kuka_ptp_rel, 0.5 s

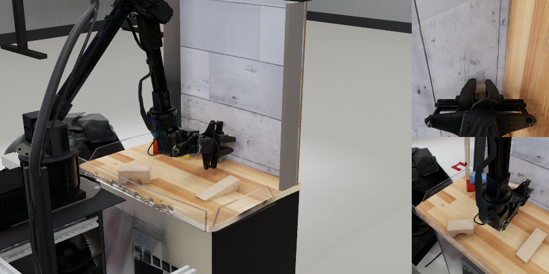R joints -7 42 41 -7 -71 -87, 391 -38 50, 98 -1 -21, -21 0 -98, 17. Camera -483 -834 486, 67 66 -34, 70 -72 -1

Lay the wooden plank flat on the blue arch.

PTP_REL {A1 -0.33, A2 3.15, A3 0.45, A4 0.04, A5 -12.24, A6 -0.29}
GRIP(0.0)
